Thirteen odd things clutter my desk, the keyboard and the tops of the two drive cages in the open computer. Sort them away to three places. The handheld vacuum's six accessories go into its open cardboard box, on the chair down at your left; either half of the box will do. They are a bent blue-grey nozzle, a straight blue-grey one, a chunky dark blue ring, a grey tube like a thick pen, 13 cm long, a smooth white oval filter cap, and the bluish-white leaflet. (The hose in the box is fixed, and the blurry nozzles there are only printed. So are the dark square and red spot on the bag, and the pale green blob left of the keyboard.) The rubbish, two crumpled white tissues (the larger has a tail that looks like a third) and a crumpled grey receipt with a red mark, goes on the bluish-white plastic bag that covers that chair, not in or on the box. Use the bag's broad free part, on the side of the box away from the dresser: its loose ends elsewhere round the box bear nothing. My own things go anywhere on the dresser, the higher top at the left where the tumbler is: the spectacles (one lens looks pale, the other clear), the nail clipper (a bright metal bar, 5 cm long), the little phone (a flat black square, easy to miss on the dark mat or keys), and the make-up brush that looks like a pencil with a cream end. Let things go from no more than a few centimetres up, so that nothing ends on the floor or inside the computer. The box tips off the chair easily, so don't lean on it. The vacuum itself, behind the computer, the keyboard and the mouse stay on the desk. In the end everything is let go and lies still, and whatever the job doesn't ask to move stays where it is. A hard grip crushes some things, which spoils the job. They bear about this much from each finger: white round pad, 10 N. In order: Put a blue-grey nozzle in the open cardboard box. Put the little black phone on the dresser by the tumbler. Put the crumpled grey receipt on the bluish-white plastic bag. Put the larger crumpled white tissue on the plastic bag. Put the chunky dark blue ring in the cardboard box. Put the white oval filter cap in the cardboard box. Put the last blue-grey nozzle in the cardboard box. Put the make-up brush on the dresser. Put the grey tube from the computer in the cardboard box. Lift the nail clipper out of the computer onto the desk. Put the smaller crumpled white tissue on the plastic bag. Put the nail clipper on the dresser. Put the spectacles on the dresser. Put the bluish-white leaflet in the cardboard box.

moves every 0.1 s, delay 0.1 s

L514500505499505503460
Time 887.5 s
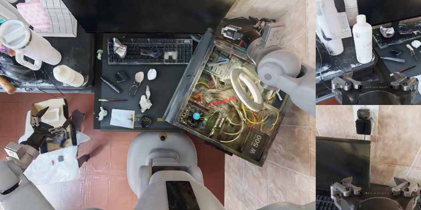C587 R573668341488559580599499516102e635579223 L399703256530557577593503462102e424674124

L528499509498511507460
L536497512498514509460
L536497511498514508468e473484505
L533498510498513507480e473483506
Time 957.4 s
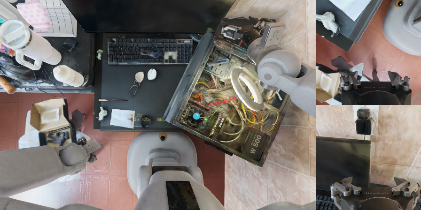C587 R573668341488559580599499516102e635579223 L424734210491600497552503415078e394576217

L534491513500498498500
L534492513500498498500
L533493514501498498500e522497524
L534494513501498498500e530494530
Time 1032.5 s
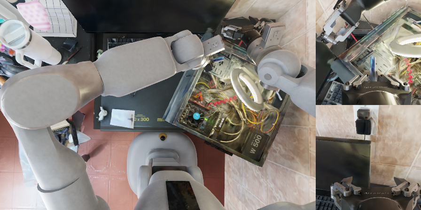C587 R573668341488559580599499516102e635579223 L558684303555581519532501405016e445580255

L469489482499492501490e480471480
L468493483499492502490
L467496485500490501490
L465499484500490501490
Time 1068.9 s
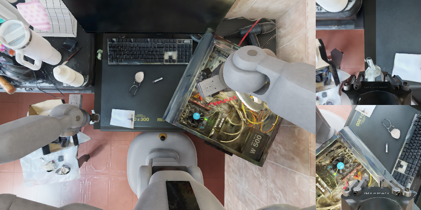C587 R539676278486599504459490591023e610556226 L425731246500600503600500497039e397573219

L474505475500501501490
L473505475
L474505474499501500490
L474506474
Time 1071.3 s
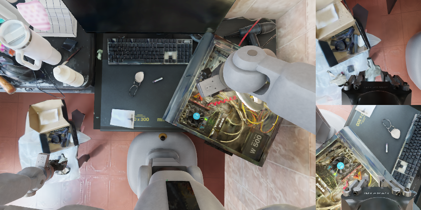C587 R539676278486599504459490591023e610556226 L374765186495600504598505483039e378599198

L478525484500501501490
L476525486500502501490
L475527487
L476527489500501502490
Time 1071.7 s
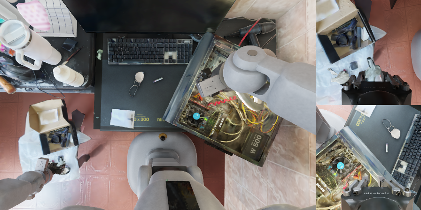C587 R539676278486599504459490591023e610556226 L367775179495600504598506481039e375609188

L475528494
L475529497500501502490
L474529502501501502490
L475529503501501502490
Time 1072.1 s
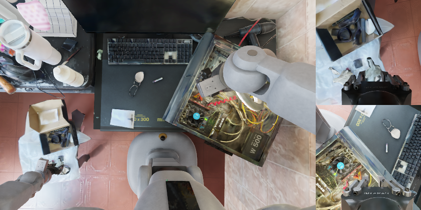C587 R539676278486599504459490591023e610556226 L359787176494600504597507478039e374621174

L474529504
L474529504500501502490
L474529504
L476529502500500502490
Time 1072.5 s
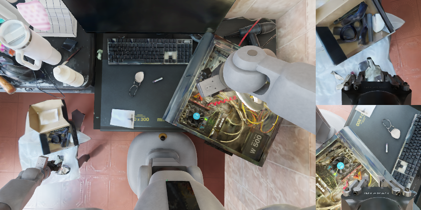C587 R539676278486599504459490591023e610556226 L351799178493600505597508475039e377636164

L484517499
L488516499
L492520500
L495523499
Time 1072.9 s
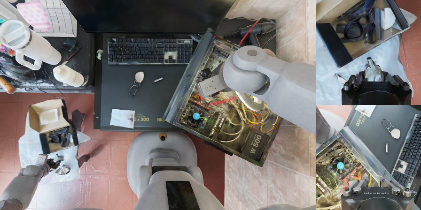C587 R539676278486599504459490591023e610556226 L345808178492600505596509475039e382647162

L494512499
L494509500
L498510500
L501512500
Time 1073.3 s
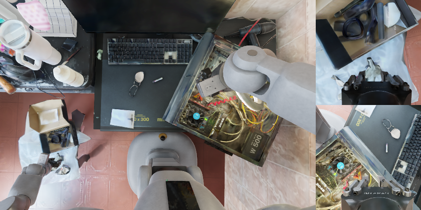C587 R539676278486599504459490591023e610556226 L344814178491600505596510475039e385655162

L500509499
L499507500
L500507500
L500507500
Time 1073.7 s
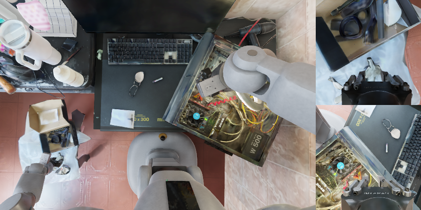C587 R539676278486599504459490591023e610556226 L344817178491600504596510475039e388659163

L500507500
L500506500
L500504500
hold
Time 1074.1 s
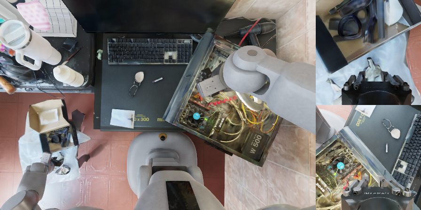C587 R539676278486599504459490591023e610556226 L343819178491600505596510475039e390663164

hold
L502501501
L502501501
L502501501
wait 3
L501499500500501500516
L501499500500501500516
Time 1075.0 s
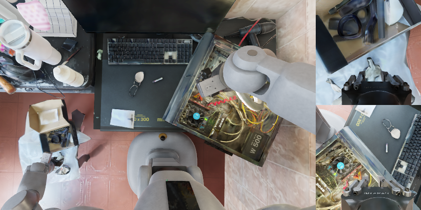C587 R539676278486599504459490591023e610556226 L343820178491599505596510475039e390663164

L499498499500500500514
L496497499500500501505
L499473499
L502450500
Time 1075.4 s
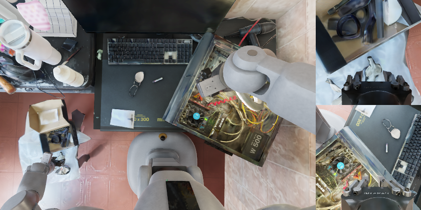C587 R539676278486599504459490591023e610556226 L344818177491599505596510475053e388659164

L509440504
L524445509501502497500
L536451511500502497500
L539454516500502498500
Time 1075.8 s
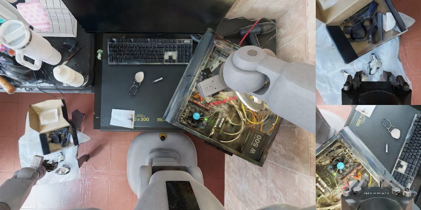C587 R539676278486599504459490591023e610556226 L344795179489599505596512476053e377633167

L551461523500502497500
L552465521499503497500
L554467523500503497500
L551467521499502498500
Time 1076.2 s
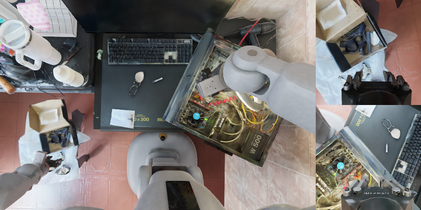C587 R539676278486599504459490591023e610556226 L358780187490599506596511474053e374614182

L552467520
L551466521500502498500e515467542
L551466522500502498500e517468538
L550466521
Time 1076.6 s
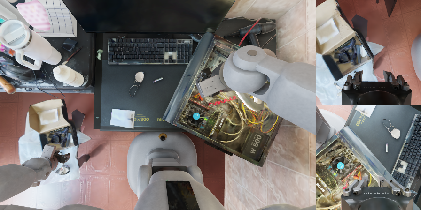C587 R539676278486599504459490591023e610556226 L377764198491599506595510472053e379598200

L550466523500502498500
L549466523500503498500
L547468522
L545470524
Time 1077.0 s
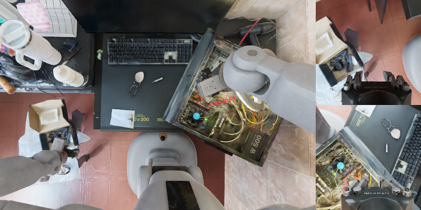C587 R539676278486599504459490591023e610556226 L395751208492600506595509470053e386586210

L539476520
L534480518500502499500
L531483516
L530483518
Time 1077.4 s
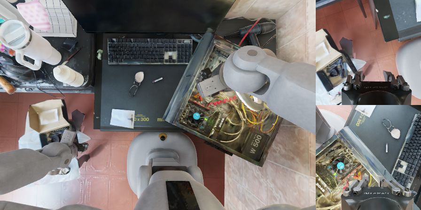C587 R539676278486599504459490591023e610556226 L409741217493600506595509469053e390578212

L530484518500502499500
L530485520
L530486520
L530487520501502500500
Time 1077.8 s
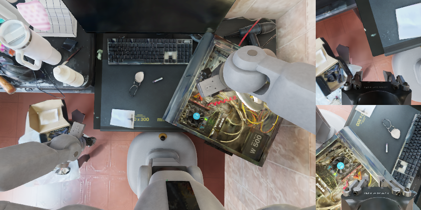C587 R539676278486599504459490591023e610556226 L420735225493600506594508468053e392575213

L529488519501504499500
L530489519500505498500e510496513
L529490520500507498500e513496516
L529491521501510498500
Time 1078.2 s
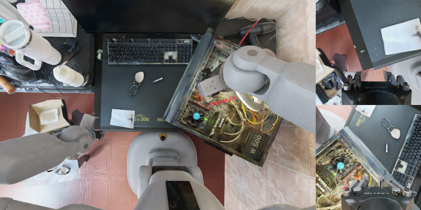C587 R539676278486599504459490591023e610556226 L432730233495600507593507464053e395574217

L528492521501510498500
L528492521501509498500
L528494522501509498500
L528495523501509498500
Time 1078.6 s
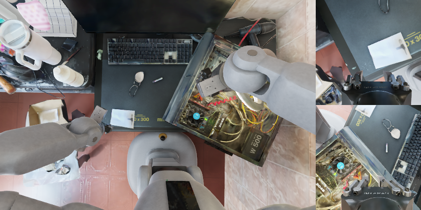C587 R539676278486599504459490591023e610556226 L443727242499600509587505452053e400573223

L527496523501509499500e523495522
L527496523501510499500e526494523
L528497524501510498500
L527499525501509498500
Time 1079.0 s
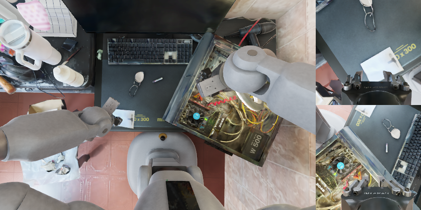C587 R539676278486599504459490591023e610556226 L454725251503599510580503440053e408571231

L527500525501509498500
L527500525501509498500e529497520
L527500525501509498500e532496519
L527501526501509498500
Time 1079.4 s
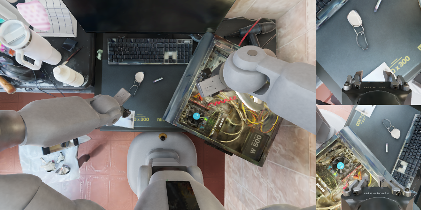C587 R539676278486599504459490591023e610556226 L465725261508599510572502431053e417571238

L527502526501508498500
L526501526501508499500
L527501526501509499500e530500514
L527501526501509498500e531499514
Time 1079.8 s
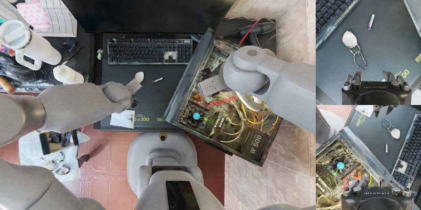C587 R539676278486599504459490591023e610556226 L476725271512599510563500422053e426572244

L527501526502509498500
L527501526502508498500
L529501525501508498500
L527501525501508498500
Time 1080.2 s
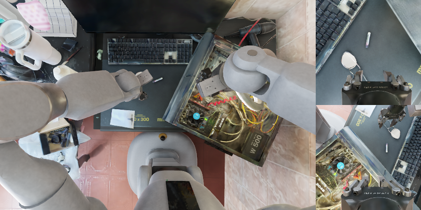C587 R539676278486599504459490591023e610556226 L487725281516598510553500415053e436573249

L516501516501505499500
L514501514501504499500
L516501513500506499500
L517501514500506499500
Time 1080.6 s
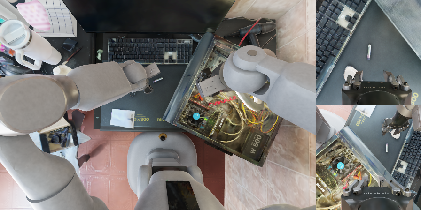C587 R539676278486599504459490591023e610556226 L494726288519598509546500411053e441575252

L511501510
L508505506
L507508503500502500500
L507509502
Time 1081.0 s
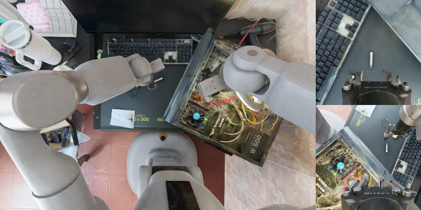C587 R539676278486599504459490591023e610556226 L498726292519598509542500409053e444578253

L507507502e498510504
L506505502e496509503
L504505502500501499500
L504505502
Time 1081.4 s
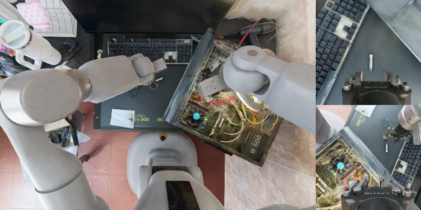C587 R539676278486599504459490591023e610556226 L500729293520598509540500409053e444581255

L505505501
L505504501
L504502500
L503501499
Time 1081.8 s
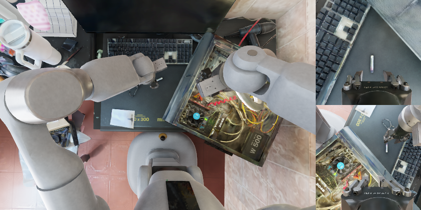C587 R539676278486599504459490591023e610556226 L500730294520598509540500408053e445582256

L503501498
L503501498
L503501498
L502500499
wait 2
